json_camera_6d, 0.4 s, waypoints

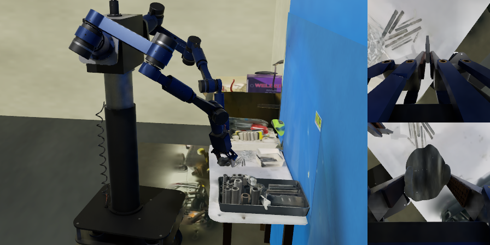R 198 187 1785, 25 76 60, 76 23 -61, 66. L 188 141 1924, 6 99 15, -85 13 -51, 7. Base. Camera 851, 0 -94 -34
{"right": {"position": [0.198, 0.187, 1.785], "rotation": [0.602, -0.610, 0.515, 0.757, 0.231, -0.612], "gripper": 0.066}, "left": {"position": [0.188, 0.141, 1.924], "rotation": [0.519, 0.099, -0.849, -0.853, 0.127, -0.507], "gripper": 0.007}, "base": [0.000, 0.000, 0.000]}

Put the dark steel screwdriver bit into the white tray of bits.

{"right": {"position": [0.191, 0.177, 1.785], "rotation": [0.551, -0.650, 0.524, 0.794, 0.215, -0.568], "gripper": 0.061}, "left": {"position": [0.196, 0.137, 1.913], "rotation": [0.387, 0.072, -0.919, -0.920, 0.092, -0.380], "gripper": 0.002}, "base": [0.000, 0.000, 0.000]}
